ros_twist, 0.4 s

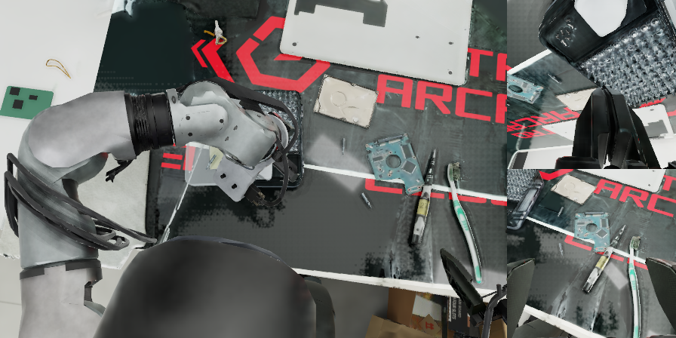R 173 -268 169, 73 38 -57, 41 -91 -7, 82. L 292 -15 83, 31 -23 -92, 55 84 -3, 0. Camera 106 -5 692, 22 4 -98, 17 -99 0

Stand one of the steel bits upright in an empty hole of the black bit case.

right_twist: {linear: {x: 0.000, y: 0.000, z: 0.000}, angular: {x: 0.00, y: 0.00, z: 0.00}}
right_gripper: {position: 0.082}
left_twist: {linear: {x: -0.046, y: 0.128, z: 0.033}, angular: {x: 0.31, y: 0.41, z: 0.07}}
left_gripper: {position: 0.024}
